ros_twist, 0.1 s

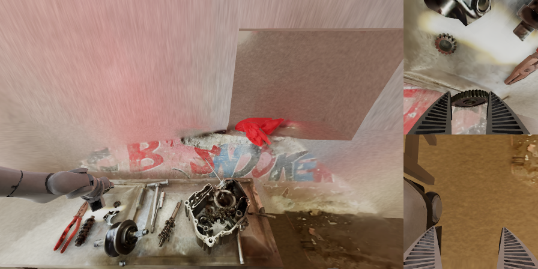R 150 -410 -120, 14 0 -99, -1 -100 0, 119. L 539 534 59, 53 32 -79, -53 85 -1, 71. Base. Camera 42 23 721, 84 0 -54, 0 -100 0

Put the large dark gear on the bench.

right_twist: {linear: {x: 0.000, y: 0.000, z: 0.000}, angular: {x: 0.00, y: 0.00, z: 0.00}}
right_gripper: {position: 0.119}
left_twist: {linear: {x: -0.020, y: 0.001, z: -0.102}, angular: {x: 0.02, y: 0.05, z: -0.02}}
left_gripper: {position: 0.060}
cmd_vel: {linear: {x: 0.000, y: 0.000}, angular: {z: 0.00}}
